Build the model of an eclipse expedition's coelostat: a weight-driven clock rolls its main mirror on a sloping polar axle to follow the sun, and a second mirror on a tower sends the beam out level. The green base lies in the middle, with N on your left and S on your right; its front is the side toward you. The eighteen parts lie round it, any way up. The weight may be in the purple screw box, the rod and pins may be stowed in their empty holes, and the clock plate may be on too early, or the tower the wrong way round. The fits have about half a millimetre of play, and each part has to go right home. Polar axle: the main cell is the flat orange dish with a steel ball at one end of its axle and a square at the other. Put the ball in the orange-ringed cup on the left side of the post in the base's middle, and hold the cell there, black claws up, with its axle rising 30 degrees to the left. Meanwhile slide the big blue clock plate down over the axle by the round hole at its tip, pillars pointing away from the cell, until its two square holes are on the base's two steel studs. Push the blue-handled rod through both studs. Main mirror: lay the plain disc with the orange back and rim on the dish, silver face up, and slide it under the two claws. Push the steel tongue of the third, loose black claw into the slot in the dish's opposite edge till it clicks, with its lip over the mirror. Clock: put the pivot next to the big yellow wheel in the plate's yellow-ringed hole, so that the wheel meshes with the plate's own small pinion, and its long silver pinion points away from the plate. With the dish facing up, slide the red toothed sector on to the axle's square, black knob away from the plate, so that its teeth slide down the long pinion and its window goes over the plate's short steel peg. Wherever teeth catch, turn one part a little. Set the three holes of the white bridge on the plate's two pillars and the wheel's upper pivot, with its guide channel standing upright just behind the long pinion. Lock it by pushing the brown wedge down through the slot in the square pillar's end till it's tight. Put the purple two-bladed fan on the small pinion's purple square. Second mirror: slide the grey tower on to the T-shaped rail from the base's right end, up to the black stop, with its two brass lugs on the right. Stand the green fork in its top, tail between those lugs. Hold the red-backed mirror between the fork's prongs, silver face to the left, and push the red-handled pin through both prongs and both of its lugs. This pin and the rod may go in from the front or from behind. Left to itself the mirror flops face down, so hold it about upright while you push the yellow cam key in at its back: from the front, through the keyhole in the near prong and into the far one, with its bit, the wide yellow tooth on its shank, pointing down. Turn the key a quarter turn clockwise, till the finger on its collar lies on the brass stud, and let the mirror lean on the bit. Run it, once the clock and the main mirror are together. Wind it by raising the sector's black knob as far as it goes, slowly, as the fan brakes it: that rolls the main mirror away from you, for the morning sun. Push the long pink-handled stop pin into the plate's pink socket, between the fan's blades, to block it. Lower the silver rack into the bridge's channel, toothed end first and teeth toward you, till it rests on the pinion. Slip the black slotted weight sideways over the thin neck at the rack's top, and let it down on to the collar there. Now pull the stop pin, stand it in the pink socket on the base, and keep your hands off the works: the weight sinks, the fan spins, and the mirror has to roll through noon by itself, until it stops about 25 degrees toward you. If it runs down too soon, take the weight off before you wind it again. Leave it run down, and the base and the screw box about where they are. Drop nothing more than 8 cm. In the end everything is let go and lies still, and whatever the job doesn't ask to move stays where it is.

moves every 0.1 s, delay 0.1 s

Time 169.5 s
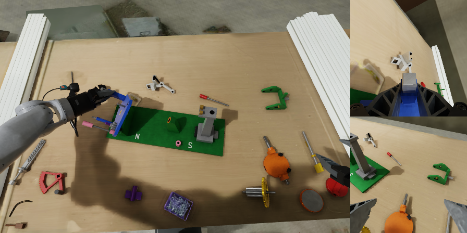C562 R600632296465559573590499545082e599603175 L447663359573536558549413492016e392601255

L500498501
L500498501
L500498501
hold
L499498501
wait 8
L495497501
L490494502
L487492503
L487492503
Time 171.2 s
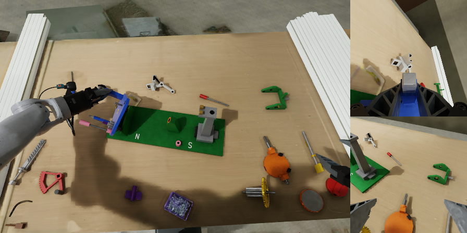C562 R600632296465559573590499545082e599603175 L444661360573536558549413491016e392601255

L489494503
L488494503
L489494502
L489493502
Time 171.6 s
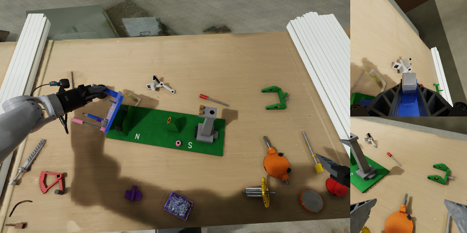C562 R600632296465559573590499545082e599603175 L439659361573536558549413491016e392600254

L490494502
L491495502
L492496502
L494497502
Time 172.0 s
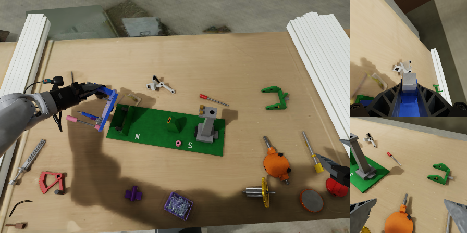C562 R600632296465559573590499545082e599603175 L436656361573536558549413491016e391599254

L494497502
L495497501
L496497501
L496497501
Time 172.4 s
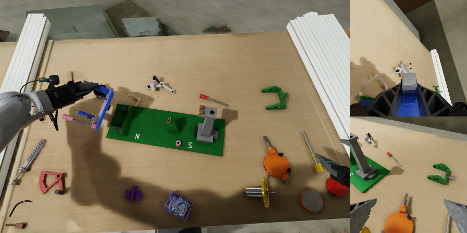C562 R600632296465559573590499545082e599603175 L433655362573536558549413492016e391599254

L496497501
L497497501
L497498501
L497498501
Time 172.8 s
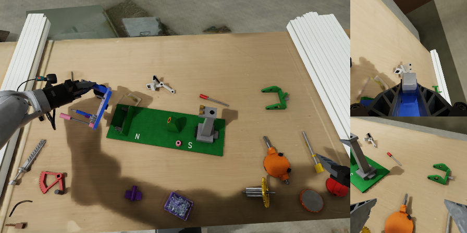C562 R600632296465559573590499545082e599603175 L432654362573536558549413491016e391599255

L497498501
L498498501
L498499501
L498499501
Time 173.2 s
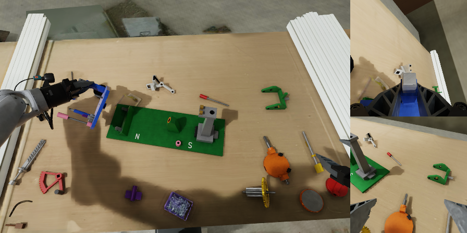C562 R600632296465559573590499545082e599603175 L430653362573536559549413492016e391598255

L498498501
L498498501
L498498501
L498498501
